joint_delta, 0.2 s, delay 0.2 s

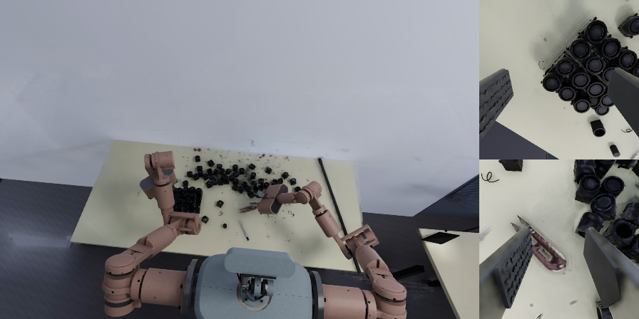R joints -54 83 52 -86 45 76 -27, 472 -8 72, 24 57 -79, 93 -38 0, 43. L joints -129 -106 84 -103 26 138 -29, 435 422 143, 3 2 -100, 68 -73 1, 82. Camera -89 40 1396, 51 3 -86, 9 -100 1

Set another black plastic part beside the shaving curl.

R485356563444613518444501
